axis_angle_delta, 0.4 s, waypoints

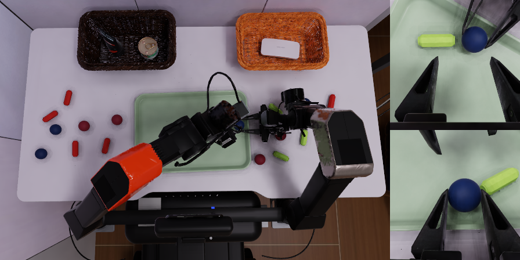R 286 -161 29, 2 96 -29, 100 -1 1, 34. L 285 -115 72, 29 -52 -81, -87 -49 1, 55. Camera 145 -2 874, 15 -1 -99, -2 -100 0

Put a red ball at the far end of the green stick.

right rotation: -0.24 -0.92 -0.32 0.1; gripper: 0.0
left position: -11.2 -9.5 -0.3; rotation: -0.50 -0.25 -0.83 8.9; gripper: 5.5
